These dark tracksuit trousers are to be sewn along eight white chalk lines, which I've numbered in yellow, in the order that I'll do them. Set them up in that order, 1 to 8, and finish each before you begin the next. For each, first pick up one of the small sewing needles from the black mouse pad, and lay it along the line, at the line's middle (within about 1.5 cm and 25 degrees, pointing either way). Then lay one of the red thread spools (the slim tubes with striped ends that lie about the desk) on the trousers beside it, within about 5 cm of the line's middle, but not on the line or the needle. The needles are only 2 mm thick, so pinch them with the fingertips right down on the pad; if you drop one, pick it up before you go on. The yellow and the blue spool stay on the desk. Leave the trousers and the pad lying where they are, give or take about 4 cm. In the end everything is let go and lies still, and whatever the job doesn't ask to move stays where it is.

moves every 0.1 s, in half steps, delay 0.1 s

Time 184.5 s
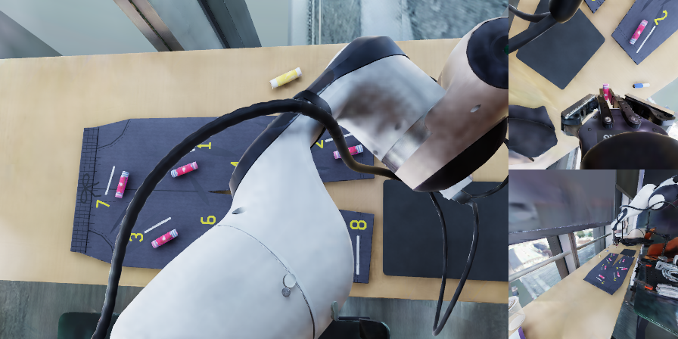C576 R539693301507599508430499572013e464582211

R329574240478422511490
R335588235478424511490
R343582252480424508490
R366562302488434507490
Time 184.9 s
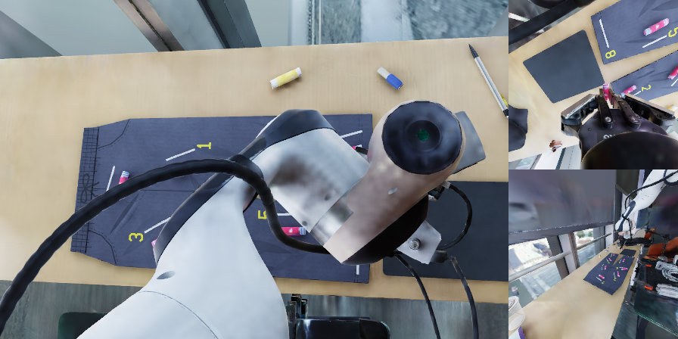C576 R514701271501600501406501533013e455563201

R397530364498444503490
R434512423504458501490
R461508454506470499490
R486508478506482499490
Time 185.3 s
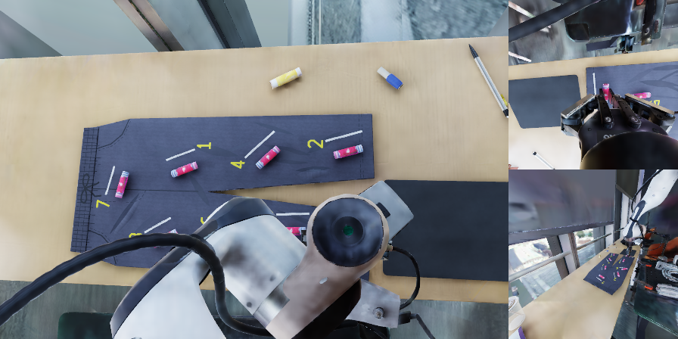C576 R499708254500600498400500509013e453556195

R501510491506490499490
R512506501
R517500507
R520496509
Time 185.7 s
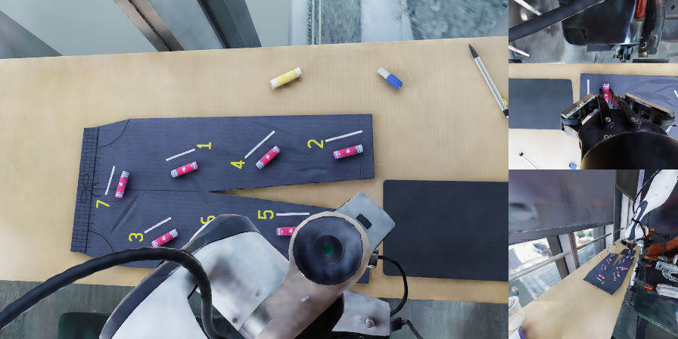C576 R496710251500600498400500502013e452555194

R521496512504504501490
R519496511504504501490
R519496511504504501490
R517496511504504501490
